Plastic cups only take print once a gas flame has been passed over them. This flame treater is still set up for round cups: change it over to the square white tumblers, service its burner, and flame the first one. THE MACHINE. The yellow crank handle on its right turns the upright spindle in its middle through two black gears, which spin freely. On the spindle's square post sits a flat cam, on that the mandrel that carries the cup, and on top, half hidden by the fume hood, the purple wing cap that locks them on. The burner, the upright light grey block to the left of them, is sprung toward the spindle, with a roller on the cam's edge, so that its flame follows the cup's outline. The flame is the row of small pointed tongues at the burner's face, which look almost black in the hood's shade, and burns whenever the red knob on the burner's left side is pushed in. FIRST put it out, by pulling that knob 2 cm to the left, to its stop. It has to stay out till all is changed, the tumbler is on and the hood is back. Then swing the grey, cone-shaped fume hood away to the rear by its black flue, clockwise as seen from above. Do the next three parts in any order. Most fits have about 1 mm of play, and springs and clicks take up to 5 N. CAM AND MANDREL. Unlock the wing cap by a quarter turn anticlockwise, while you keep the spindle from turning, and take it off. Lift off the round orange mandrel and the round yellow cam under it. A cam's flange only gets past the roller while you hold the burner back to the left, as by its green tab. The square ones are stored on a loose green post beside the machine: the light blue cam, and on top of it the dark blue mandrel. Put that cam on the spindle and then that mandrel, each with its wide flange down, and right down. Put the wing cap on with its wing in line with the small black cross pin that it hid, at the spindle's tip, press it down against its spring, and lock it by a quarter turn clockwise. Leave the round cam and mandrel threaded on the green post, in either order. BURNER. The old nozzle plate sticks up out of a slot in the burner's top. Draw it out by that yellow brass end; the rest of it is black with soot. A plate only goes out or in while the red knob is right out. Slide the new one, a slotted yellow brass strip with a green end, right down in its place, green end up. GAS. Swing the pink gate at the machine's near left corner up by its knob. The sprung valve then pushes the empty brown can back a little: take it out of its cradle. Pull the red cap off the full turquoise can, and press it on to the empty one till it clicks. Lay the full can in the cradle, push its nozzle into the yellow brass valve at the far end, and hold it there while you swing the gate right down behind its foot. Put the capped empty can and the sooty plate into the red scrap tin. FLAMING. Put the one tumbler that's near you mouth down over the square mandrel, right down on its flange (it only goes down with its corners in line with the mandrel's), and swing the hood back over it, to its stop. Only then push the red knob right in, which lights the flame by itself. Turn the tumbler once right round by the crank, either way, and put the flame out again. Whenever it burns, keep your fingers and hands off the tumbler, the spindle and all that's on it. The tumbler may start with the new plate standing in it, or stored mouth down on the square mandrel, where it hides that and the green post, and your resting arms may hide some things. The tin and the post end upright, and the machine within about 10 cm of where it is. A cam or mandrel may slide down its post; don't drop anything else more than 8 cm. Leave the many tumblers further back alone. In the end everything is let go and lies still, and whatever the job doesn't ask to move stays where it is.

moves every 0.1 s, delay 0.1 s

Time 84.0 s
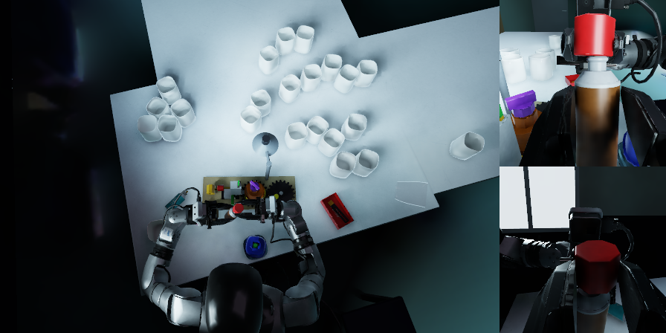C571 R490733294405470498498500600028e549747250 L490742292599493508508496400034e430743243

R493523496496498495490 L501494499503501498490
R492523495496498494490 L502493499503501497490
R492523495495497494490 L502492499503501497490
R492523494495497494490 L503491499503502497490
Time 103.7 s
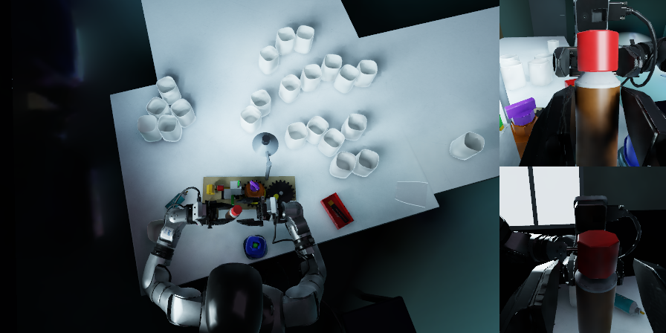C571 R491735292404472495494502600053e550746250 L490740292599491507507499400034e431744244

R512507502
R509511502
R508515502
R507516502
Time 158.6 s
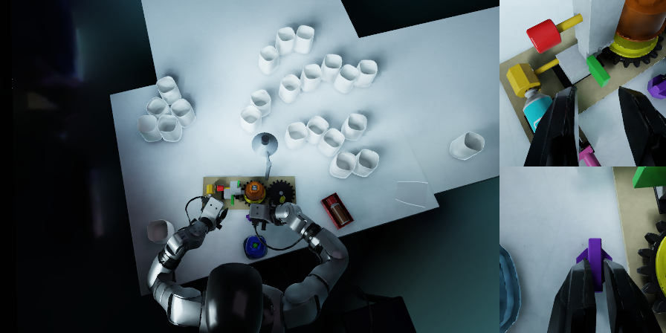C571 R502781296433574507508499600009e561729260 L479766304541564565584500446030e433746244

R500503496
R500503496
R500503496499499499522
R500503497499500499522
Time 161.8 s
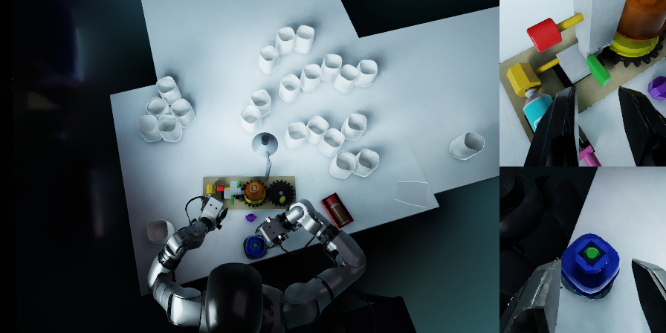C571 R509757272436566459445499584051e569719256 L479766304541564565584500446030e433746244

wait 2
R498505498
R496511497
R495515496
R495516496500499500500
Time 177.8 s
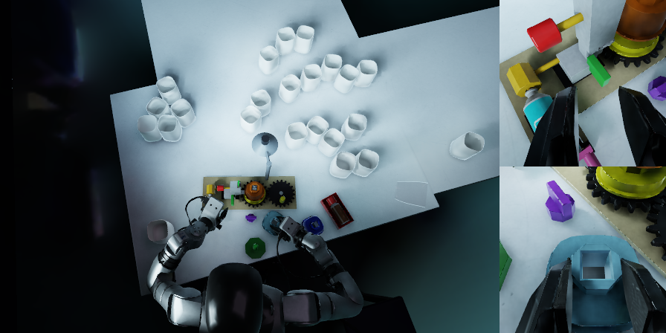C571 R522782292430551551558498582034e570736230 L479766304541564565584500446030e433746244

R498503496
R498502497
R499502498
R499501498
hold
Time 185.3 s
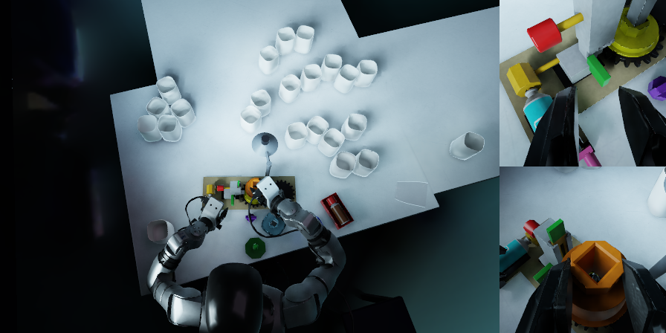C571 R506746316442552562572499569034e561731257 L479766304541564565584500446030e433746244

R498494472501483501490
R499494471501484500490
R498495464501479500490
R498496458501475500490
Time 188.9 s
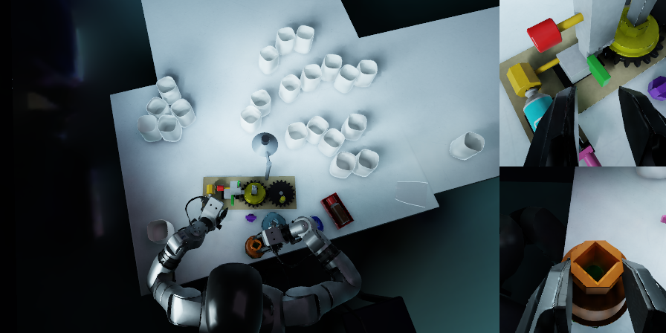C571 R505763269418551473469500595034e569733243 L479766304541564565584500446030e433746244

R500509500
R499509500
R499511500
R499511500
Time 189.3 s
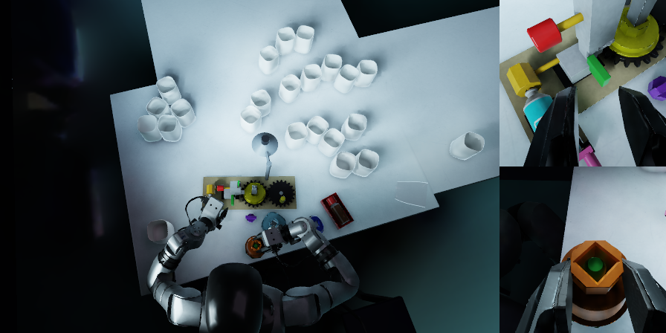C571 R505767269418551473469500595034e568735242 L479766304541564565584500446030e433746244

R500510500
R500508499
R499507499
R499507499
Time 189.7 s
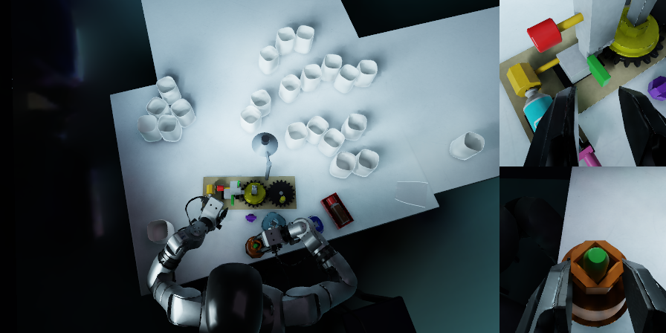C571 R505769269418551473469500595034e567736242 L479766304541564565584500446030e433746244

R499506499
R499505499
R499505499
R499505499
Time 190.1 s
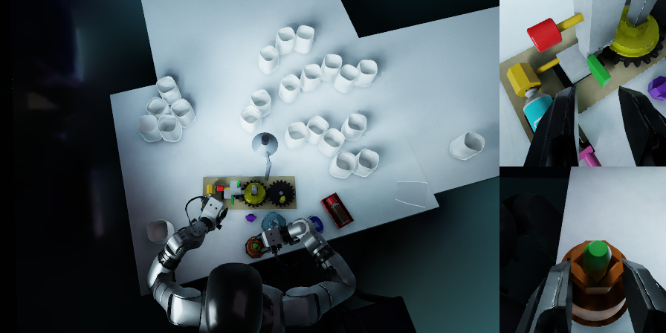C571 R505771269418551473469500595034e567737242 L479766304541564565584500446030e433746244

R499505499
R498505499
R498506499
R499506499
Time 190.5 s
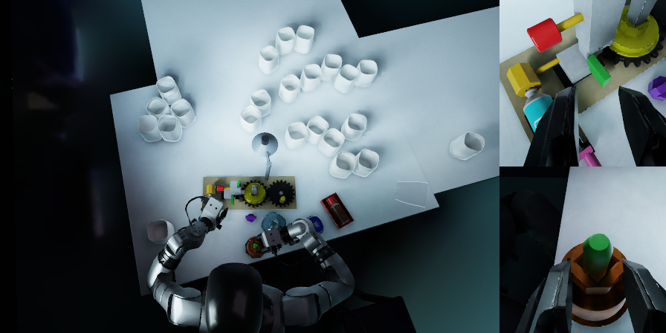C571 R505774269418551473469500595034e566738242 L479766304541564565584500446030e433746244

R499506499
R499505499
R498504499
R498503499
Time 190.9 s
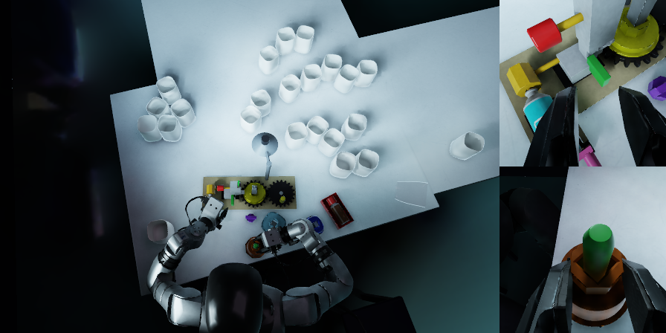C571 R505775269418551474469500595034e565738242 L479766304541564565584500446030e433746244

R499501499
hold
hold
hold
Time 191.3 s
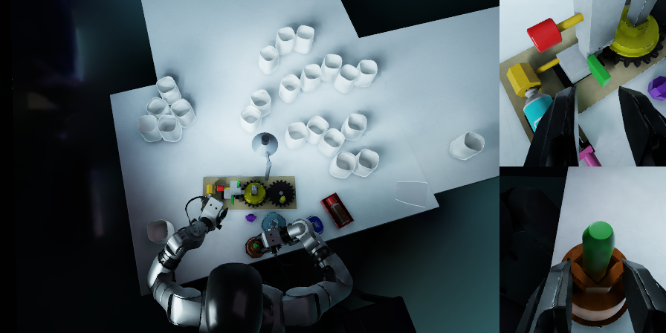C571 R505776269418551474469500595034e565739242 L479766304541564565584500446030e433746244

hold
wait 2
R499500499500499499517 L505506502502493499500
R499500499499499499517 L510513503504487498500
R499500500499500500514 L514517504506483497500
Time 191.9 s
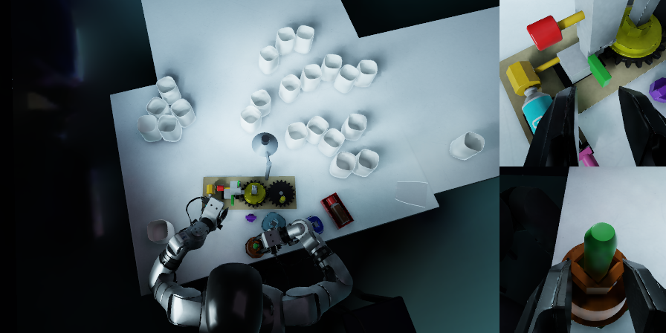C571 R505776268419552472468501595048e565739242 L481768304538563568588499452030e436748243

L512516506508482498500
R504492503 L508509505506488499500
R509484504 L503503503503494501500
R511477505
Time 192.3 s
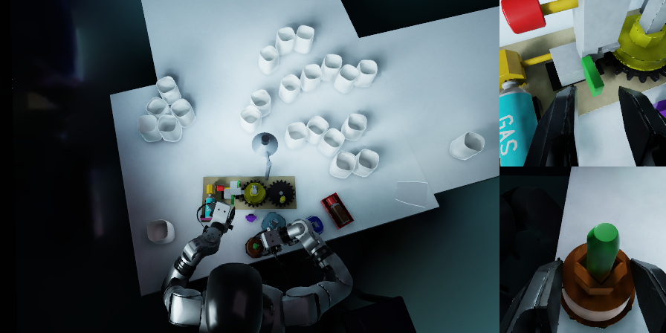C571 R506775268419552472468501595049e566738242 L484772305528558577594500466030e443753239

R511475507 L502500499
R510477512500506500500 L502501498
R509480517500510499500 L503501498
R505486522500515498500 L502500499
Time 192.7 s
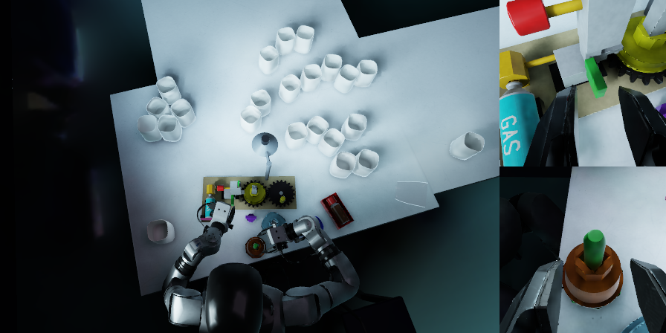C571 R510767272418552475472501596049e569734242 L484772305527558577594500467030e443754239

R502492524500517498500
R501495526500518498500
R501497527500519498500
R501498532500524497500
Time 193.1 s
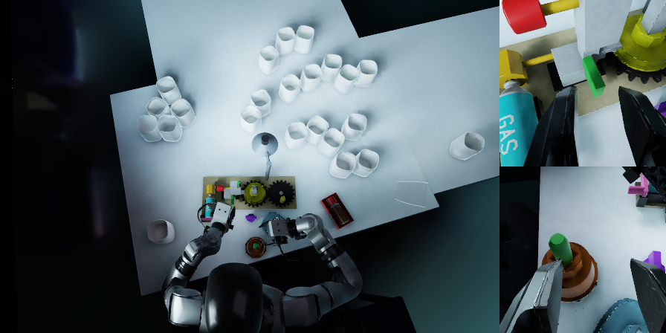C571 R510766279417555492492503600049e570733242 L484772305527558577594501467030e443754239

R500499538500528497500
R500499542500531496500
R501499545499534496500
R503499544499533495500
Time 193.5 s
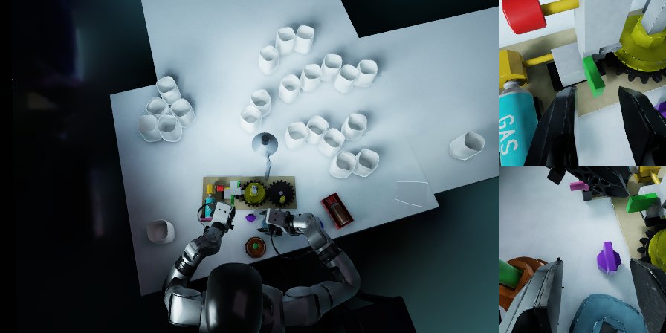C571 R508766291420558517522503597049e568734244 L484772305527558577594501467030e443754239

R504500542499532495500
R505501535499527495500
R506501529499523496500
R506500525500520496500
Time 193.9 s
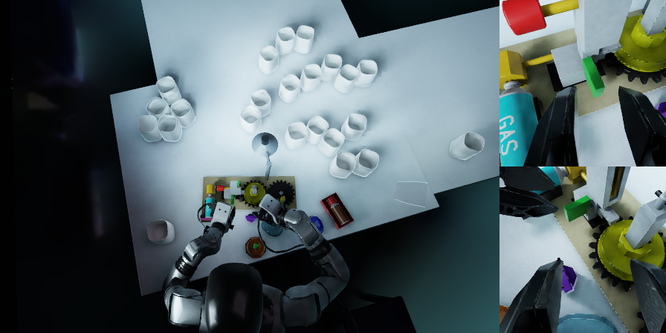C571 R507766305435562544557502582049e562738249 L484772305527558577594501467030e443754239

R505499525500519497500
R506500525500519497500
R505500525499519497500
R506500517500513497500
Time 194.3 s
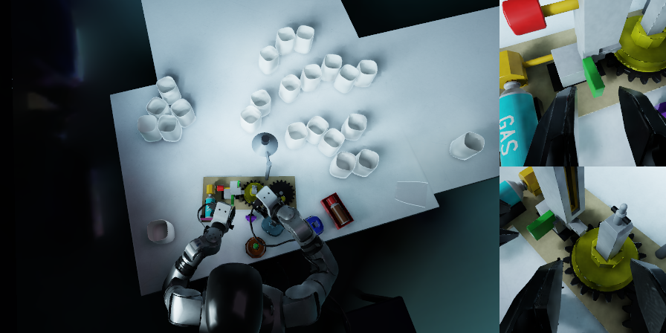C571 R507767313447564556573501568049e556741252 L484772305527558577594501467030e443754239

R506500509500507498500
R506499504501503498500
R503498503
R502498502
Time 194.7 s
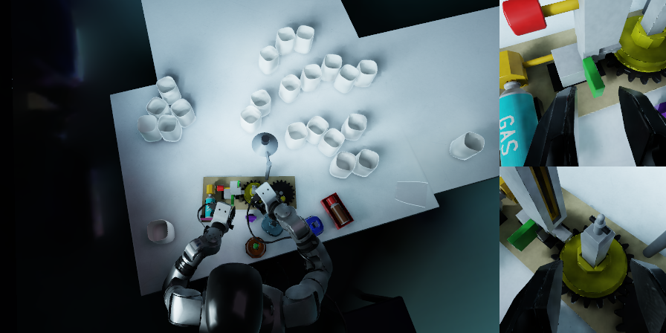C571 R508767315452565558577499564049e553742253 L484772305527558577594501467030e443754239

R501498502
R501498502
R500498502
R500498501
R500498501
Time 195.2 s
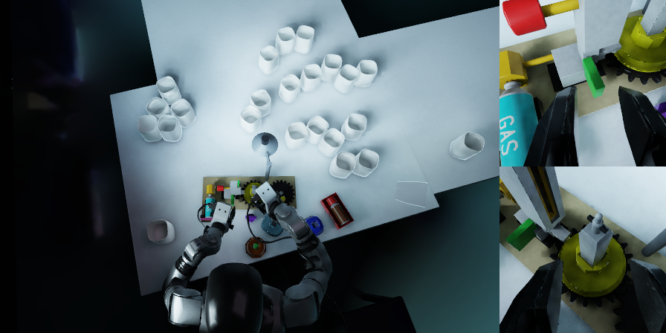C571 R508767315452565559577499564049e553742253 L484772305527558577594501467030e443754239

hold
hold
hold
L502505504
L503509508
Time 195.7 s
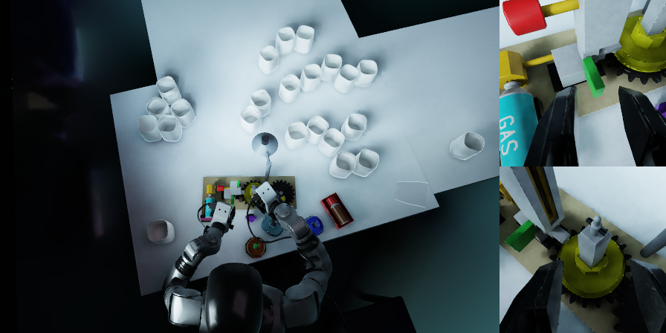C571 R508766315452565559577499563049e553742254 L484772305527558577594501467030e443754239

L504513510
L503512509
L503511509
L502510509
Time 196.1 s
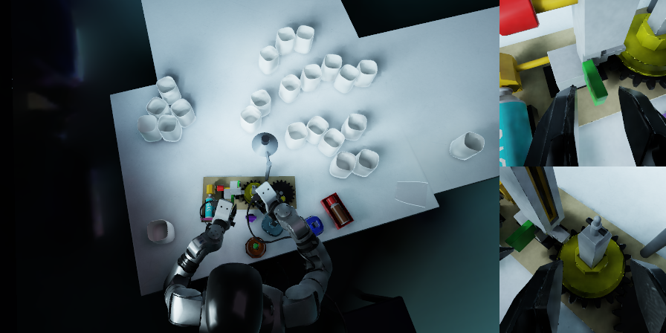C571 R508766315452565559577499563049e553742254 L485776309527558577594501467030e444754241

L502509508
L502509507
L503507507
L502506506
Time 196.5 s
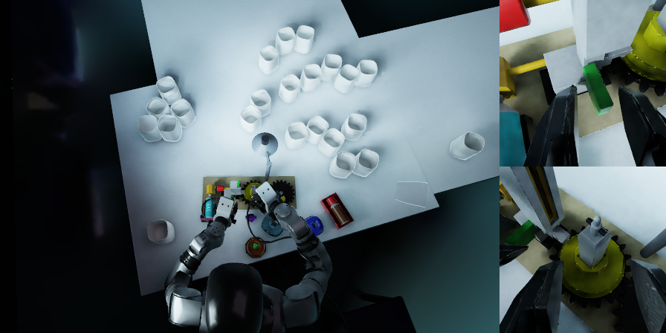C571 R508766315452565559577499563049e553742254 L486778311527558577594501467030e445754242

L498504504500500500484
L495502502500500499484
L494501501500500499491
L491501502
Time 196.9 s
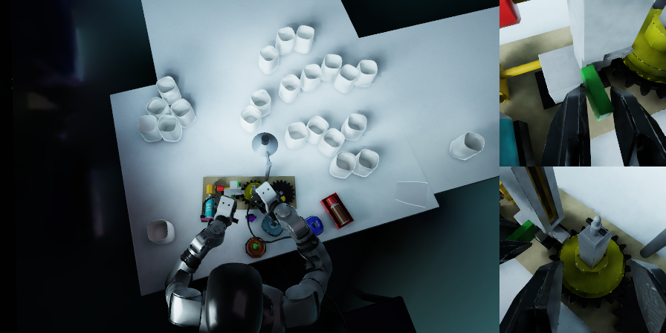C571 R508766315452565559577499563049e553742254 L486780312529558576594499465018e445753242

L490501502
L489501502
L489500502501499501507
L488500502
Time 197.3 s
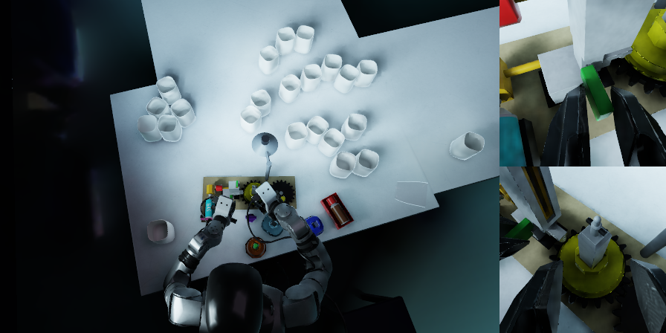C571 R508766315452565559577499563049e553742254 L485780312530558576594498465019e444753242

L488501502
L488501502
L488501502
L488501502
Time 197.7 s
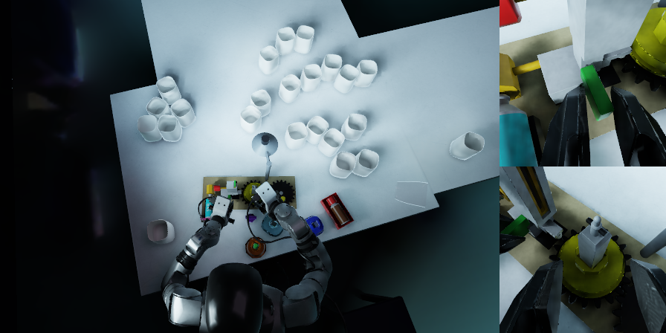C571 R508766315452565559577499563049e553742254 L483780312530557576593498464019e442753241

L489500502
L490501502
L491501502500498502500
L492501502
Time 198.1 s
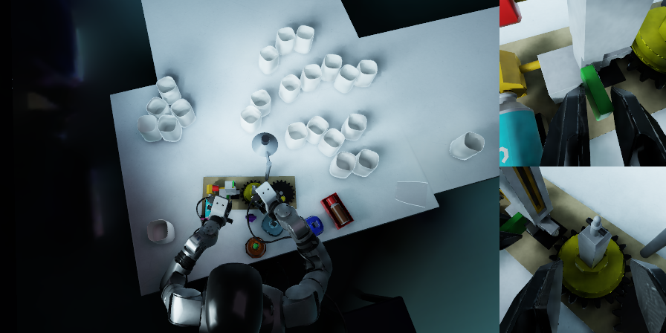C571 R508766315452565559577499563049e553742254 L482780312530557576593498464019e441752241

L492501502
L493500502
L493500502
L494501501
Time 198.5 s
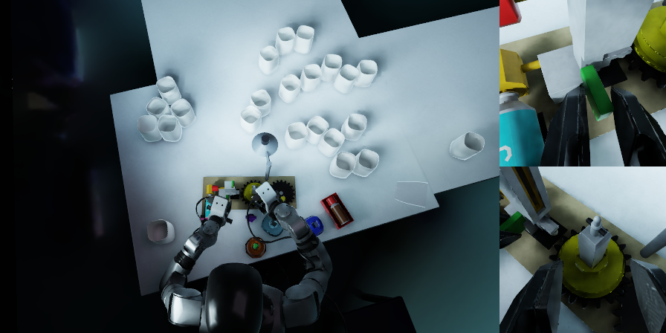C571 R508766315452565559577499563049e553742254 L481780312530557576593498464019e441752241

L496501501
L497500501
L497500501
L497501501
R499506502 L497500501
R497511504 L496500501
R496516506 L497500501
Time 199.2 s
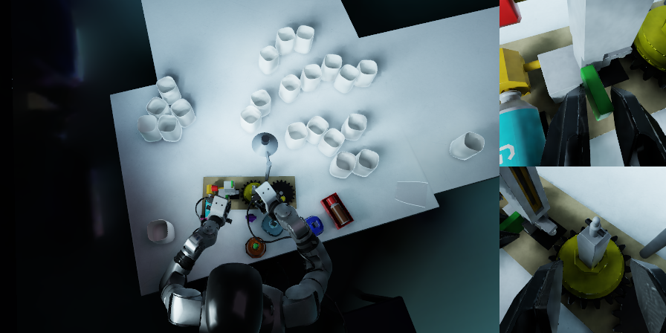C571 R508767316453565560578498563049e553742254 L481780312530557576594499465019e441752241

R495518505 L497500501
R496515504 L496501501
R496515504 L497501501
R495515505 L497500501
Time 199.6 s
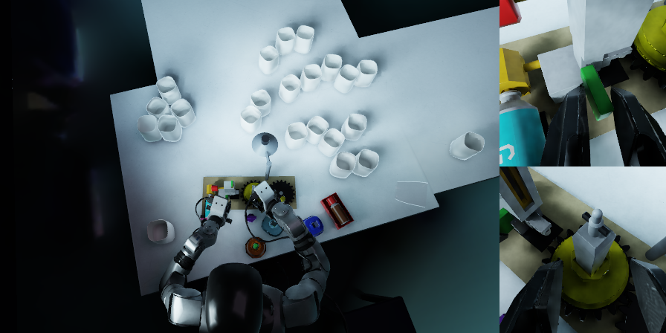C571 R507772318453565560578499563049e551743254 L481780312530557576594499465019e441752241

R495516506 L497500501
R495516506 L497500501
R497511503500500499460 L497500501
R498506501500500499460 L497500501
